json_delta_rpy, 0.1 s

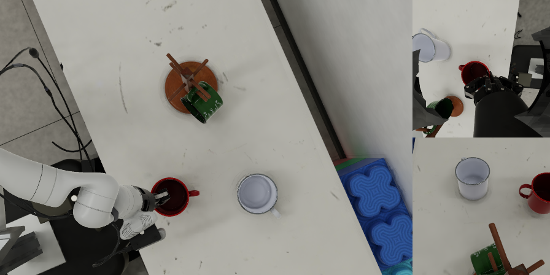R 396 -139 110, 19 -12 -98, -93 -34 -14, 8. Camera 545 -37 1493, 0 4 -100, 100 -10 0

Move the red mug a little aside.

{"arm": {"position": {"x": 1.9, "y": -4.9, "z": -2.6}, "rotation": {"roll": -0.1, "pitch": -0.3, "yaw": 0.4}, "grip": 0.00}}
